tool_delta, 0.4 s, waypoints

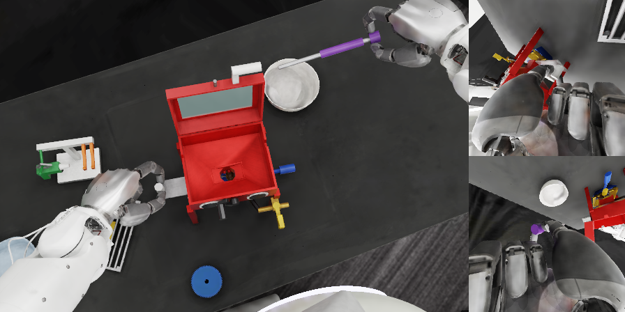R 252 733 465, -35 89 30, 20 39 -90, 18, tips -49 -82 195, -44 -104 195, -24 -75 100, -4 -78 94, 14 -85 84. L -142 889 223, 60 78 18, -25 -3 97, 13, tips -42 86 193, -43 108 194, -22 76 100, -2 78 94, 15 87 84. Camera 964, 0 95 31, 100 0 0

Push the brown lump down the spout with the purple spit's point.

R652544553509503556482t500500500i500500500l500500500 L500500500500500500498t500500500i500500500
